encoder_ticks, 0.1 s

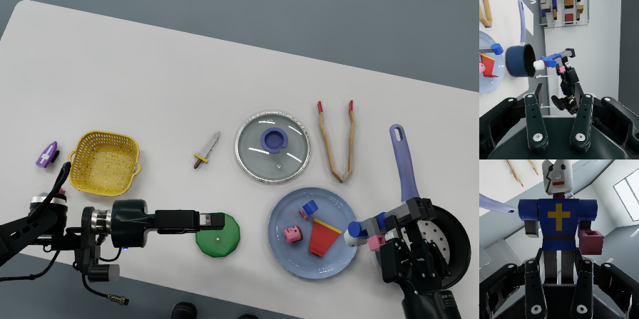R joints -22 -58 64 121 86 25 1, 358 -264 256, 92 35 -18, -19 81 56, 45. L joints -26 37 -34 -95 -129 35 19, 303 26 266, 22 -97 -7, -5 -8 100, 50. Camera 205 -28 992, 27 5 -96, 19 -98 0
1798,1393,2776,3420,3028,2331,2062,45,1750,2467,1660,971,578,2451,2261,50

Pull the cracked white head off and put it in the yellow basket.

1927,1449,2752,3366,3218,2146,1932,0,1710,2487,1724,972,563,2420,2291,50
